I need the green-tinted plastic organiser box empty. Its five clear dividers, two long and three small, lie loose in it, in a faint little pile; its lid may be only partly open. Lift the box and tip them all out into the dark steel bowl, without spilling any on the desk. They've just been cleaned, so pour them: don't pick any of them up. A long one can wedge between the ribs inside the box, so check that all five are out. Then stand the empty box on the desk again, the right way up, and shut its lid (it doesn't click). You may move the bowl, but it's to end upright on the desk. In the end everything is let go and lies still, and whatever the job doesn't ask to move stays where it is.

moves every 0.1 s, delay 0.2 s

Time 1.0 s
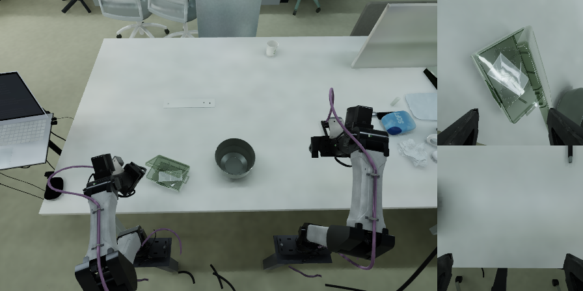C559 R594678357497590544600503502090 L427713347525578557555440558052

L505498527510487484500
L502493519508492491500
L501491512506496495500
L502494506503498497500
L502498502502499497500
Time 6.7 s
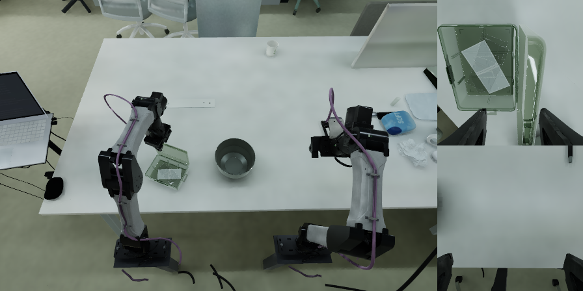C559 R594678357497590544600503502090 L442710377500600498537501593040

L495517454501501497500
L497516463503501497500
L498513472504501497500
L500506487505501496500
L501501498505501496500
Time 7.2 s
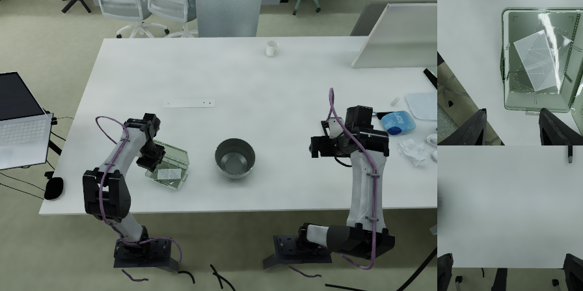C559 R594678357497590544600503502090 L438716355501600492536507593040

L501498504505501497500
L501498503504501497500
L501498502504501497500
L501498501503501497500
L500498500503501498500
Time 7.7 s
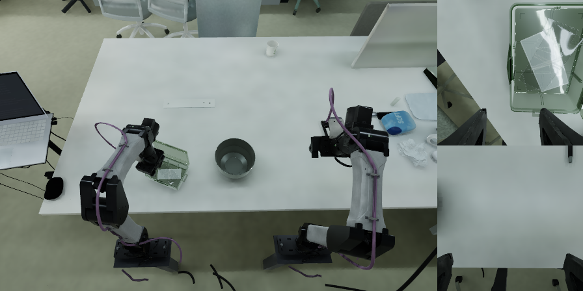C559 R594678357497590544600503502090 L438718353502600494537505593040

hold
hold
hold
hold
hold
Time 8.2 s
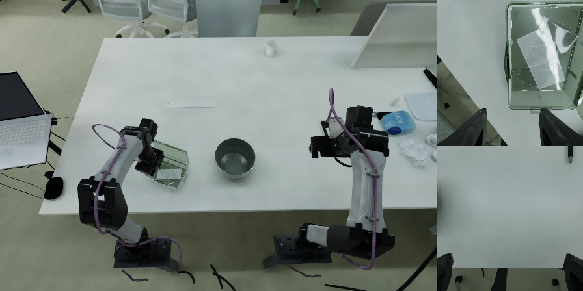C559 R594678357497590544600503502090 L439717353504600497538501593040

hold
L495509501499499497500
L490519501497500494500
L482533503496500490500
L480543505495502487500
L483551506494503485500
L487552507495505484500
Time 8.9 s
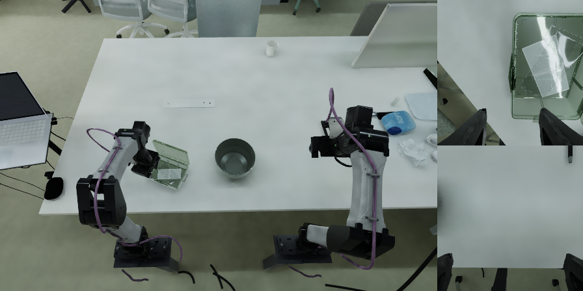C559 R594678357497590544600503502090 L433723353510599494535502594040

L496546508497505485500
L501541508498505486500
L505532508499504489500
L505526507499503491500
L504516505500501494500
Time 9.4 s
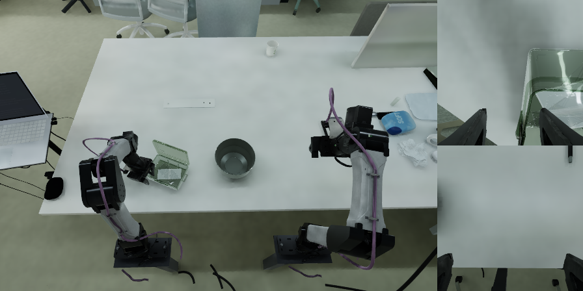C559 R594678357497590544600503502090 L428741354526595486537504593040

L504510502500501496500
L503506500
L503505499
L503504498
L503504498497500498500
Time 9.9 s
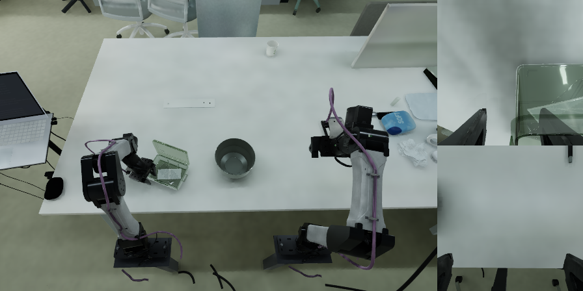C559 R594678357497590544600503502090 L428745356531594487539500592040

L502504497497500499500
L502503498
hold
hold
hold
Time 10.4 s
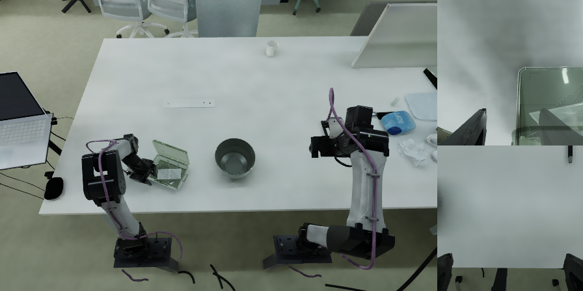C559 R594678357497590544600503502090 L429746355532594486539501592040

L501499500499500500460
L500499500500500500460
L500499500500500500482
L499501497
L499502497
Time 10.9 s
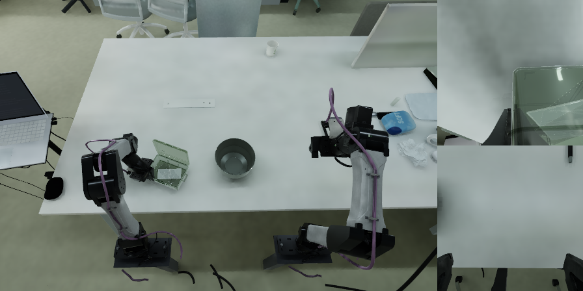C559 R594678357497590544600503502090 L429746356533593486538500592002

L498502497
L497493490496500504499
L497485484494500507499
L498471486495505512499
L498459489498510516499
L503448504504518520499
L509440517510523520499
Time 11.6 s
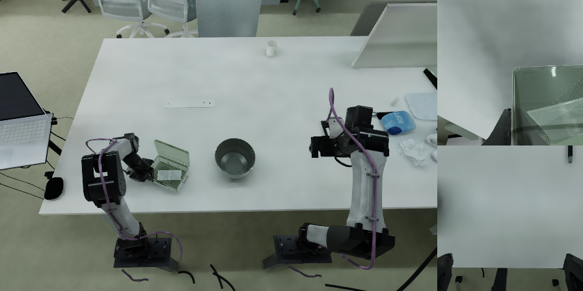C559 R594678357497590544600503502090 L429743353528594482541505591002

L518435528515527518499
L523434531516529515499
L527435531516528513499
L529435531517527512499
L533437535519526510499
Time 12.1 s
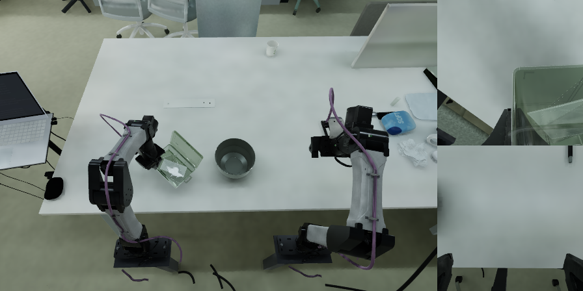C559 R594678357497590544600503502090 L437723362500600490566507575002

L536439539521526509499
L543444549525526507499
L551448558529527505499
L560452560532529503499
L566453562535530502499
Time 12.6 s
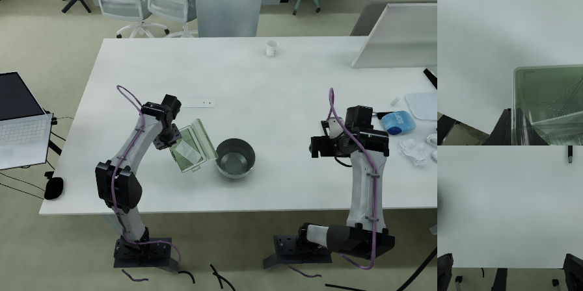C559 R594678357497590544600503502090 L454701376491598517588500548002

L572455560536530500499
L576456559537530498499
L578456556537530495499
L580454554537530493499
L581452551537530490499
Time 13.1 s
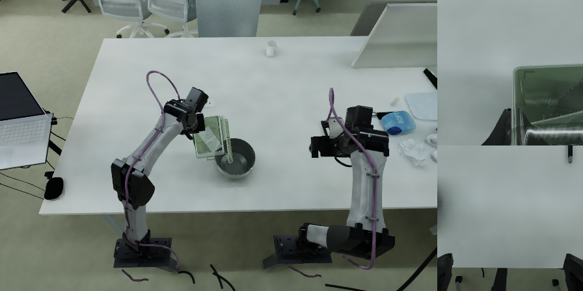C559 R594678357497590544600503502090 L479693391501589546599495509002

L584451548536530488499
L581454542534528486499
L577456537532527485499
L561467527523520487499
L546478519516515490499
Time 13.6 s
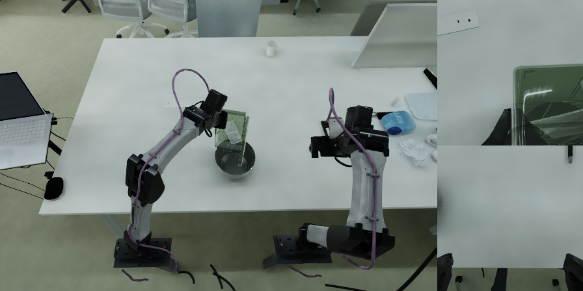C559 R594678357497590544600503502090 L505692402523574563596494472002

L531476514512509491499
L522469513512506491499
L518459513513504490499
L517459512513503489499
L517460512512503489499
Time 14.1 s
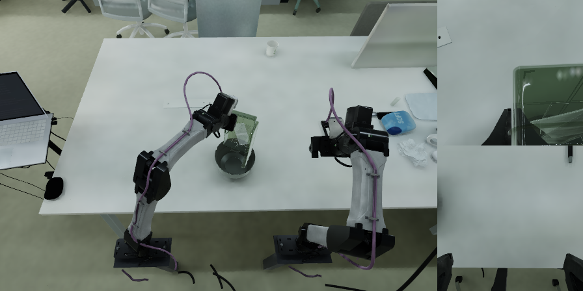C559 R594678357497590544600503502090 L514697405532572562591495459002

L516461512512503489499
L515463511512502490499
L512469510510501492499
L509477507508501494499
L506482505506501495499
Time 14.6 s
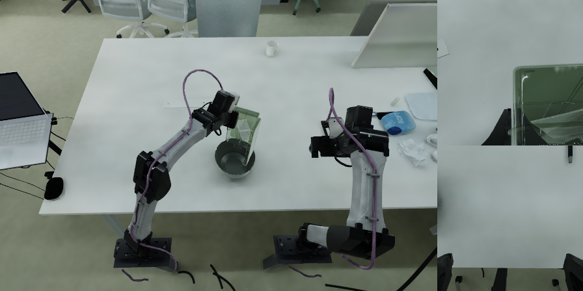C559 R594678357497590544600503502090 L517692406536567565590493457002

L503488503504500497499
L500493501
L498496500
L498497499
L498498499
